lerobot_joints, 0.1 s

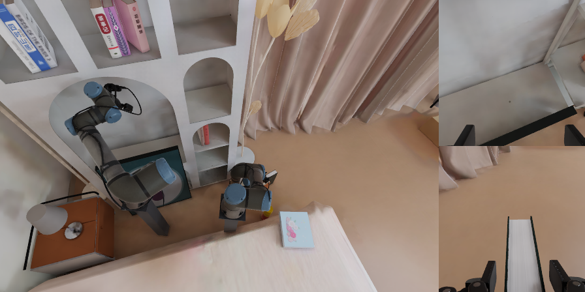R joints -92 -220 -48 46 47 32, 540 -641 254, 51 -72 -47, -81 -58 0, 56. L joints -46 -54 -111 -84 73 40, 373 375 1215, 46 1 -89, 2 -100 0, 88. Camera -476 -264 2142, 57 5 -82, 9 -100 0
{"right_j1.pos": -92.0, "right_j2.pos": -219.7, "right_j3.pos": -48.4, "right_j4.pos": 45.7, "right_j5.pos": 47.0, "right_j6.pos": 32.1, "right_grip.pos": 64, "left_j1.pos": -45.6, "left_j2.pos": -54.0, "left_j3.pos": -111.0, "left_j4.pos": -84.5, "left_j5.pos": 73.1, "left_j6.pos": 40.0, "left_grip.pos": 100}

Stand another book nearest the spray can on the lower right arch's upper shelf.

{"right_j1.pos": -92.2, "right_j2.pos": -220.5, "right_j3.pos": -46.9, "right_j4.pos": 45.1, "right_j5.pos": 47.2, "right_j6.pos": 31.8, "right_grip.pos": 64, "left_j1.pos": -45.6, "left_j2.pos": -54.0, "left_j3.pos": -111.0, "left_j4.pos": -84.5, "left_j5.pos": 73.1, "left_j6.pos": 40.0, "left_grip.pos": 100}
